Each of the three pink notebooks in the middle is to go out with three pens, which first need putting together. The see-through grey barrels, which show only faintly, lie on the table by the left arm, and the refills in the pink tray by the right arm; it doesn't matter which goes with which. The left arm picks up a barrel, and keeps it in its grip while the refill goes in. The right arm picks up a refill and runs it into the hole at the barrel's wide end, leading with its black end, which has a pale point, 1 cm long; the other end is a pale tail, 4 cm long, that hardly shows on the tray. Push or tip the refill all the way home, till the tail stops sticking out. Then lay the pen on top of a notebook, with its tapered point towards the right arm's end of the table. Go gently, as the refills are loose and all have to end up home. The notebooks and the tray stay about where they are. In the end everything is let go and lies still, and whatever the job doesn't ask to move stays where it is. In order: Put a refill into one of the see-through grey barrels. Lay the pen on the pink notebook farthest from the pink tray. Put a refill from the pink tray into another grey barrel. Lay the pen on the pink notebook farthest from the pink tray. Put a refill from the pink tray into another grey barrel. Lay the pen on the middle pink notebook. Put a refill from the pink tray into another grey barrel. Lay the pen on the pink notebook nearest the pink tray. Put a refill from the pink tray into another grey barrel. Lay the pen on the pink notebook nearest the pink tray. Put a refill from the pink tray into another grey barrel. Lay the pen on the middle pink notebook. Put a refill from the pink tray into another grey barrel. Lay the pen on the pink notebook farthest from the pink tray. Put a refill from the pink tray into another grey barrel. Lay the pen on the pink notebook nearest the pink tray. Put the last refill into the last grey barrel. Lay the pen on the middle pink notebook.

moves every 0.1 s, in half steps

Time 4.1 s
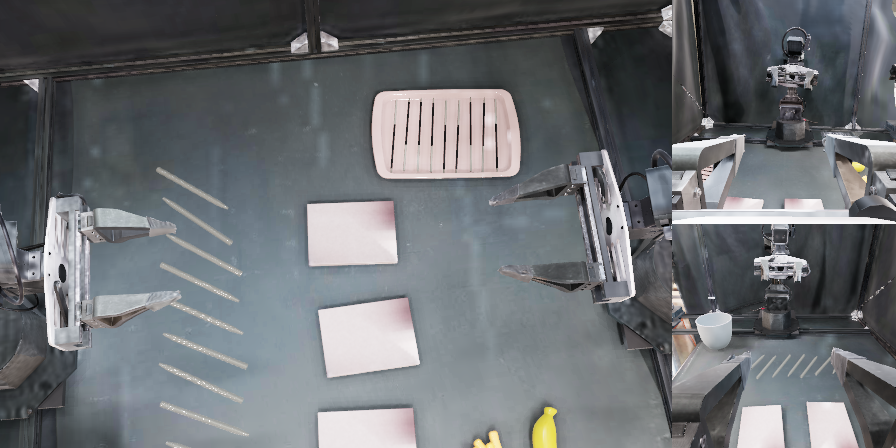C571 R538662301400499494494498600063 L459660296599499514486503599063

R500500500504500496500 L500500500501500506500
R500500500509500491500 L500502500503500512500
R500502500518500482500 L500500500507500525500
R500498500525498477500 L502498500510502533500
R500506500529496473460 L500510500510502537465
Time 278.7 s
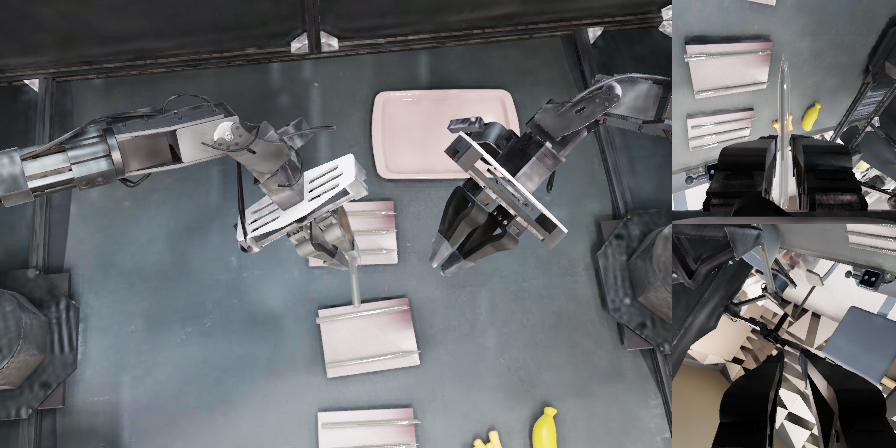C571 R525663293434544439573555460010 L503685301552577464415545473007

R572504506 L508534483537530512494
R572504506 L510538481535532512494
R570504506 L510542483535534514494
R570504508 L510542483533534514494
R566506507 L508542483532536516494
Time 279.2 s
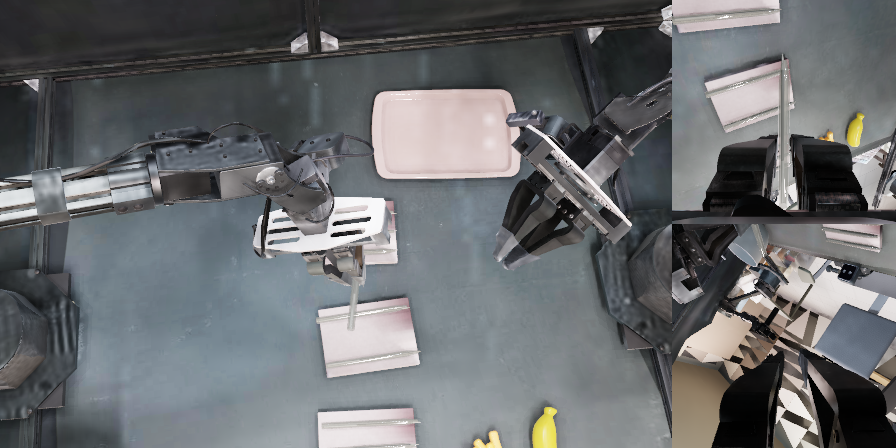C571 R541662295433543439573556460010 L504693298536590474408538504007

R562504507 L508542485532536516494
R550504506 L508540485530538515494
R538504504 L510540485528538515494
R522506502 L510540485526538517494
R512506501 L510540483526538519494
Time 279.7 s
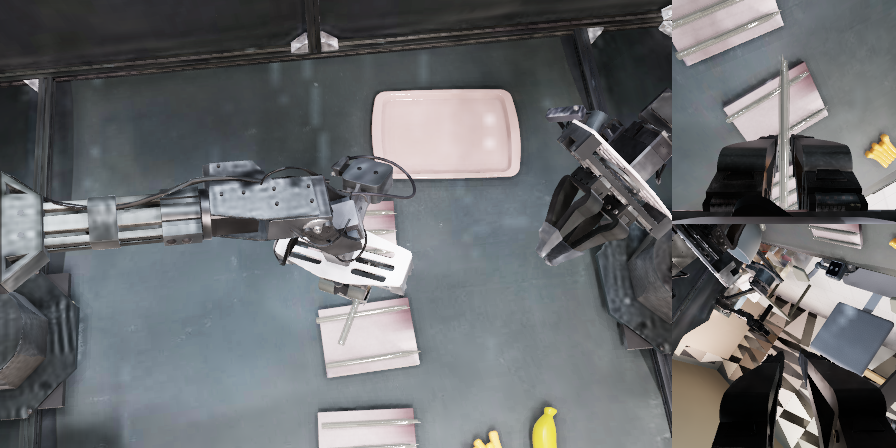C571 R550662295433544440573556460010 L505702295518597486409522535007

R504506500 L508540483526538521494
R500504502 L508538483524538519494
R498506502 L508538483520540518494
R496506504 L510536485518540516494
R496506504 L512536485513542509494
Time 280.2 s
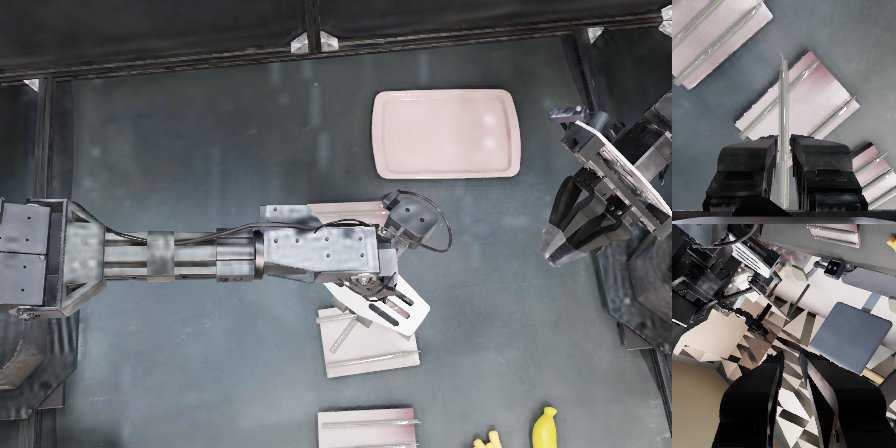C571 R551662295434544439573556461010 L506712292501600497422502562007

R498506504 L512536483508546503494
R498504502 L512536485504546498494
R498504502 L510536485504546498494
L506534485504546500494
L502536484504548500494
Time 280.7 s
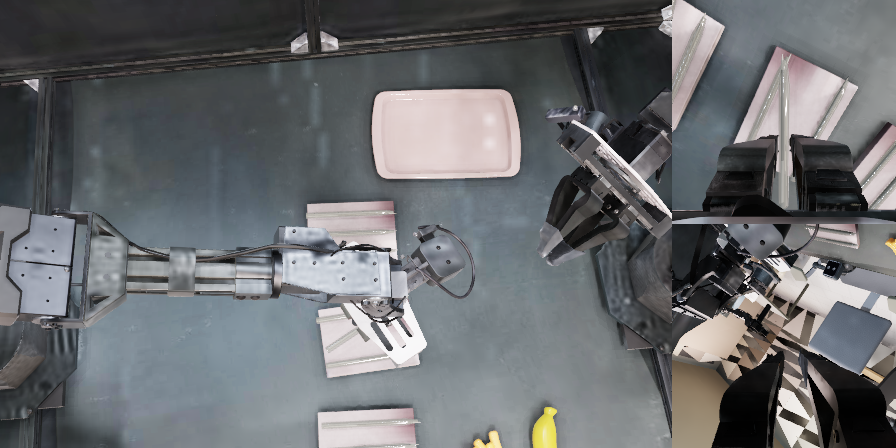C571 R550662296434544439573555461010 L508719290500600499448501585007

L502532486502548500494
L499528488502548500494
L499526492502544500494
L497528492502542500494
L497528492502528500494
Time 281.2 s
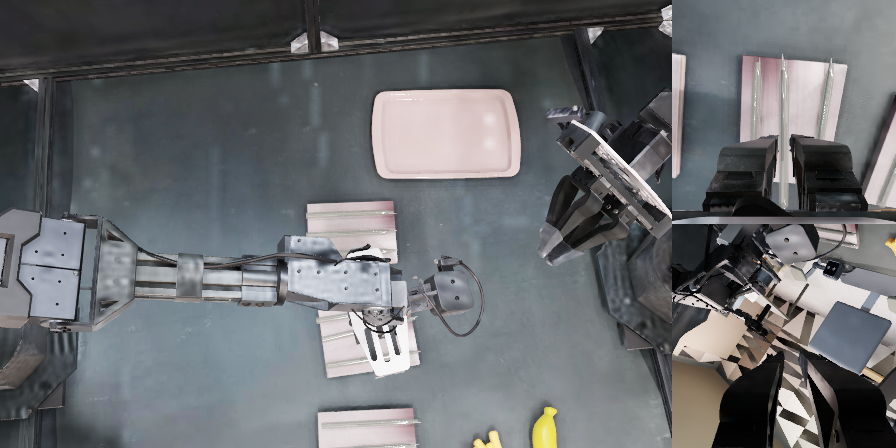C571 R550662296434544439573555461010 L509724289501600500479500598007

L497526492502516502494
L497522494502508502494
L497520494502506500494
L499518494
L499520494
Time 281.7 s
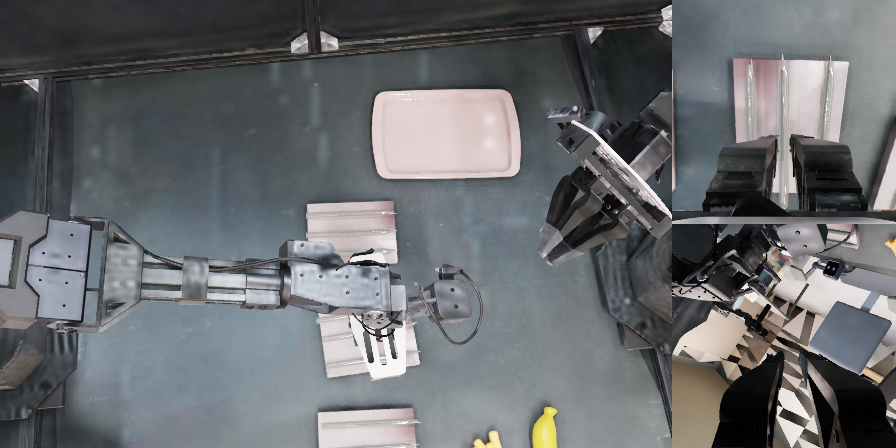C571 R550662296434544439573555461009 L509728289501600500483500599007

L498516496
L496512496
L496508496
L496506496
L496506496
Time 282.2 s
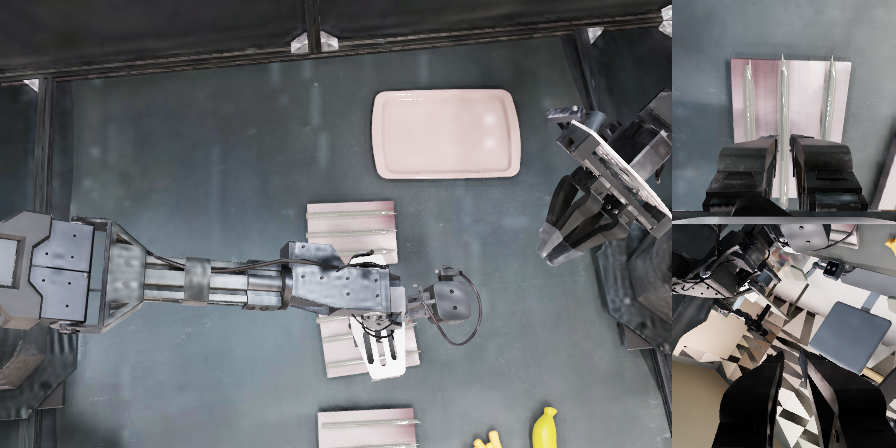C571 R550662296434544439573555460009 L509729289501600500483500599007

L496506496
L499502494
L499502494502504502514
L500500498500502500514
L500500500500500500510
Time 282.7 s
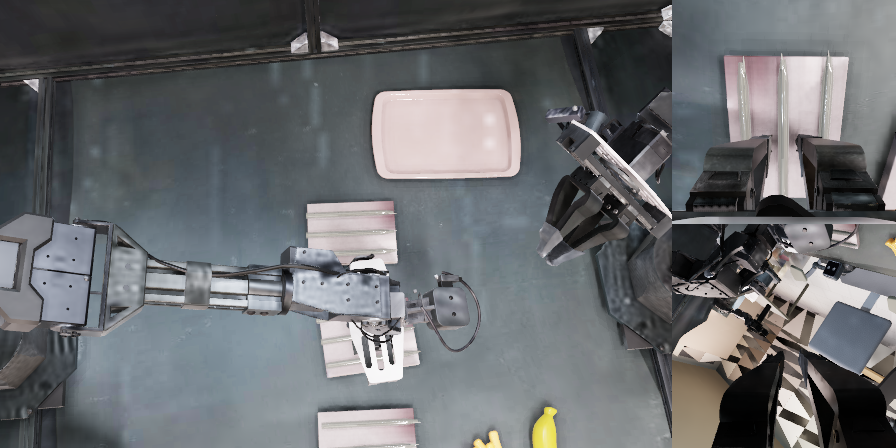C571 R550662296434544439573555460009 L508730288500600501485499599019

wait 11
L500492500
L500486500
L500466500
L502446500
L494418497
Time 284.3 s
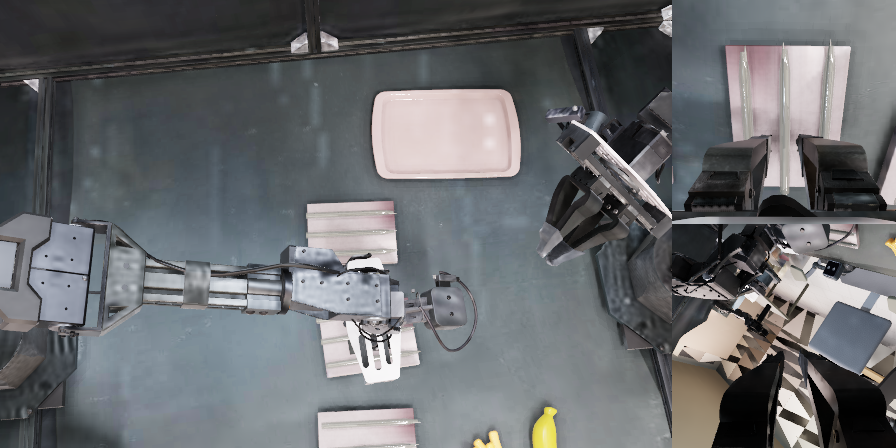C571 R550662296434544439573555460009 L506728288496600501485499599019

L486398496501500492500
L464392494499500492500
L439396491
L427418488
L425436486
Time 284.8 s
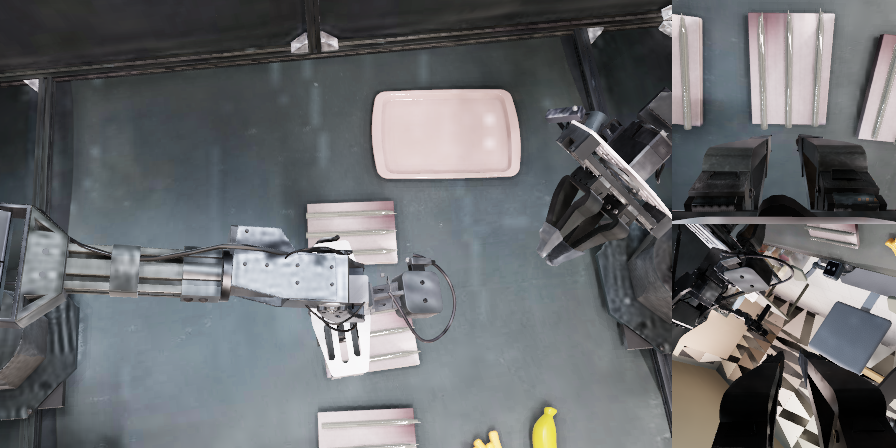C571 R550662296434544439573555460009 L496709287499600501485499599019

L425450486
L423462487
L419472487
L425480486
L427488486
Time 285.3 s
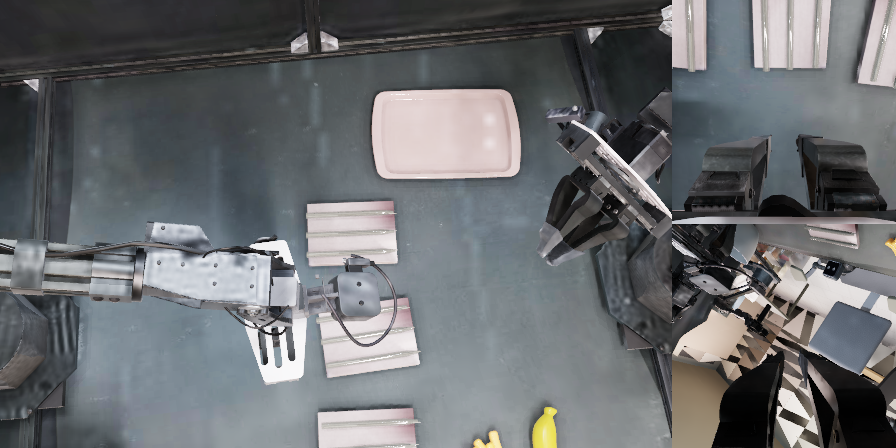C571 R550662296434544439573555460009 L479703285500600501485499599019

L433494489
L441496491
L457498491
L465500492
L469500492
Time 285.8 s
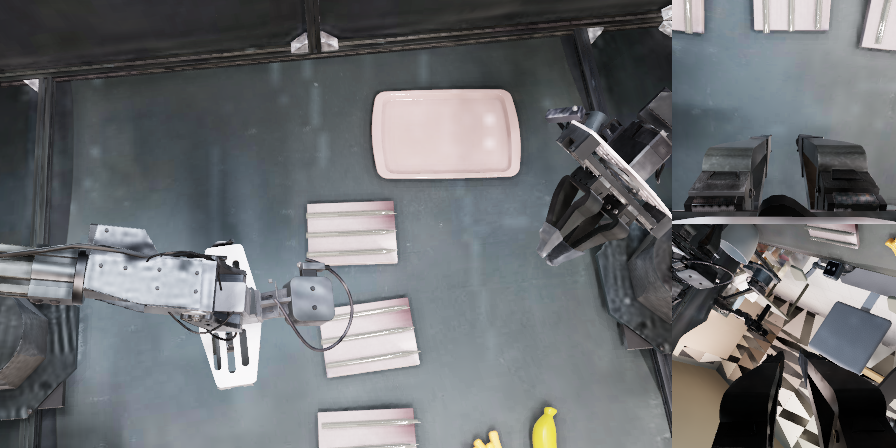C571 R550662296434544439573555460009 L468702284500600501485499599019

L473502493
L477502493
L480500496
L484500496
L485502494
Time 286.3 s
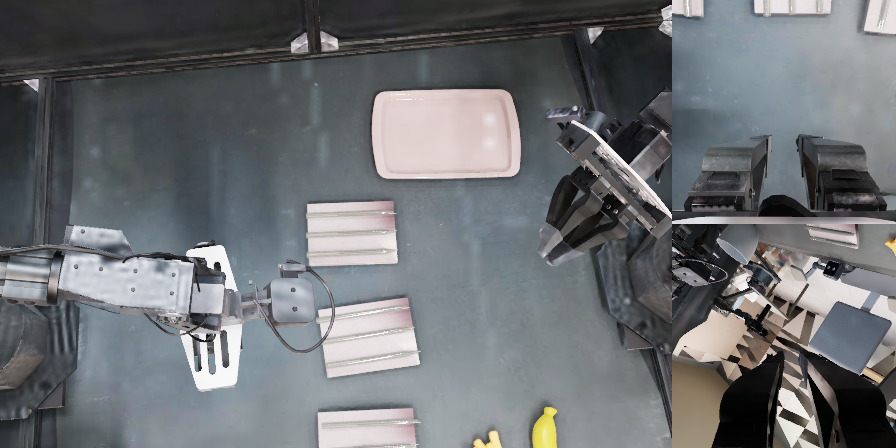C571 R550662296434544439573555460009 L463702283501600501485500599019

L485502494
L485502494
L491502495
L494502495
L498502498
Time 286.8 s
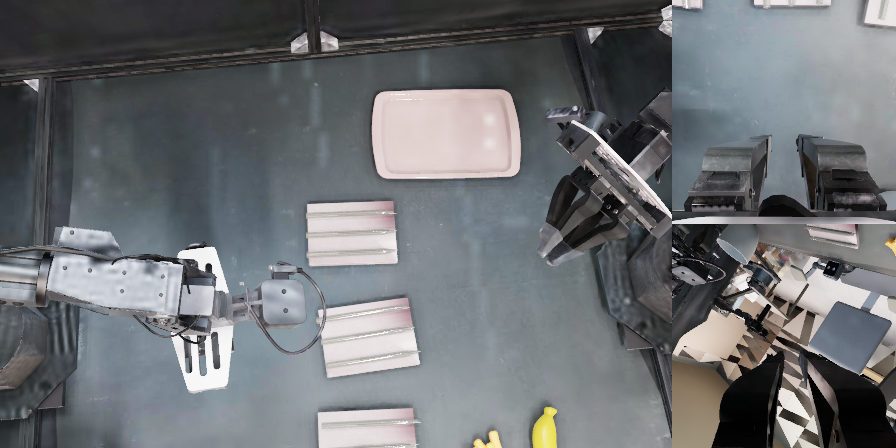C571 R550662296434544439573555460009 L461702283501600500485500599019

L498502498
L498502498
L498502498
L498502498
L498502498
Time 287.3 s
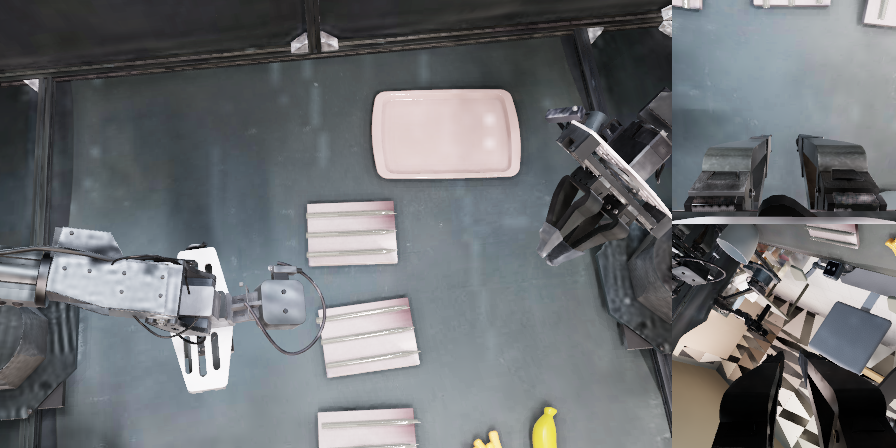C571 R550662296434544439573555460009 L461702283501600500485500599019

hold
hold
hold
hold
hold
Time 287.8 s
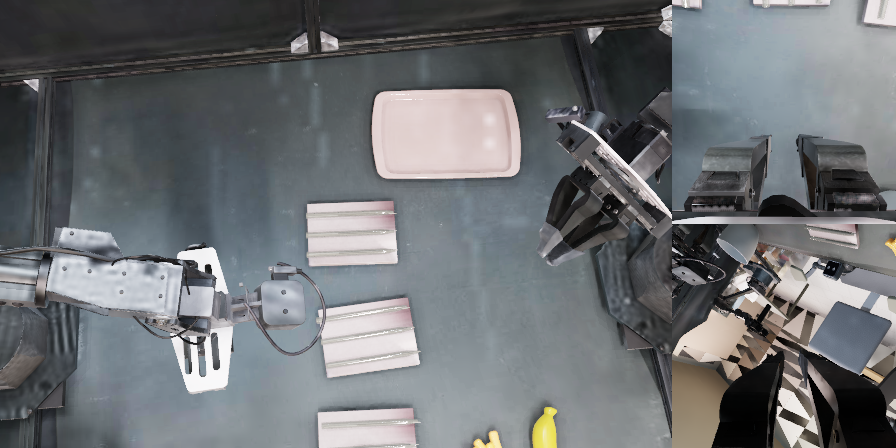C571 R550662296434544439573555460009 L461702283501600500485500599019

done
